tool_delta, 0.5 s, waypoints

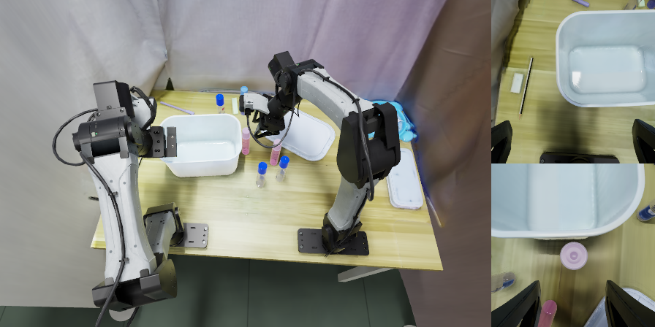R 45 690 486, -51 86 -4, -5 2 100, 54. L -219 581 359, -2 87 50, 100 0 4, 98. Camera 833, 1 88 47, 100 -2 0

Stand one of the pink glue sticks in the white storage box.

R504501549501501500499 L500500500500500500500
